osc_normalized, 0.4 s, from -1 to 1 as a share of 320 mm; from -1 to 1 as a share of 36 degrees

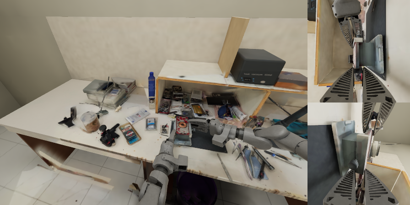R 597 -205 75, 57 78 -28, 4 31 95, 26. L 515 -90 75, 92 -34 -17, -17 2 -99, 24. Base. Camera 52 25 633, 81 0 -59, 0 -100 0

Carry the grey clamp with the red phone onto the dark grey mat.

[0.002, 0.000, -0.025, 0.000, 0.000, 0.000, 0.78, -0.001, -0.002, -0.022, 0.000, 0.000, 0.000, 0.77, 0.000, 0.000, 0.000]
